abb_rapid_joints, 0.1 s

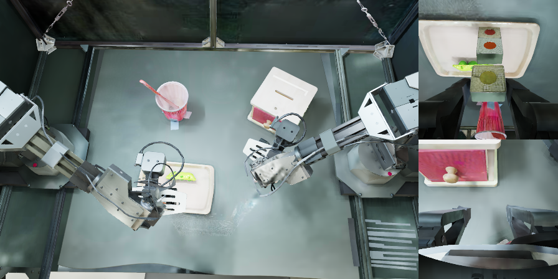R joints 16 13 27 -28 83 150, 19 -193 74, 58 -32 -75, -49 -87 -2, 45. L joints -32 14 6 21 82 -125, -131 118 129, 42 -2 -91, 4 100 -1, 37. Camera -317 -21 955, 38 2 -92, 3 -100 -1
T_ROB_R: MoveAbsJ [16.4,13.1,26.7,-28.2,82.8,149.9], vmax, fine, tool0;
T_ROB_R: g_MoveTo 45.2;
T_ROB_L: MoveAbsJ [-31.8,14.2,6.4,21.1,82.2,-125.5], vmax, fine, tool0;
T_ROB_L: g_MoveTo 37.0;

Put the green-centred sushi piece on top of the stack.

T_ROB_R: g_MoveTo 45.8;
T_ROB_L: MoveAbsJ [-31.8,14.4,6.6,21.3,82.2,-125.6], vmax, fine, tool0;
T_ROB_L: g_MoveTo 0.0;
